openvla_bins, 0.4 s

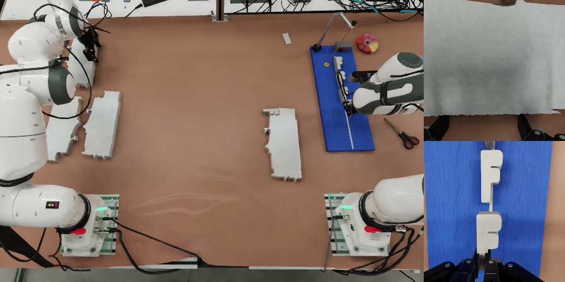R 581 -117 1065, 3 33 94, 100 -3 -2, 10. L -562 -428 1259, 2 33 94, 0 -94 33, 88. Camera 1047, -2 -33 -94

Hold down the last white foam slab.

128 133 145 128 128 128 1 147 120 92 129 128 128 255
